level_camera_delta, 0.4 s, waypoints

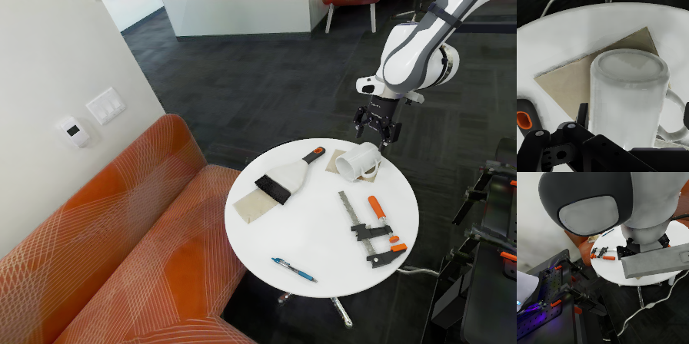R 239 623 643, -24 96 -16, 52 -1 -85, 89. Camera 718, -15 72 68, 98 20 0

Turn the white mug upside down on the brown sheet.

R501559503502498499500
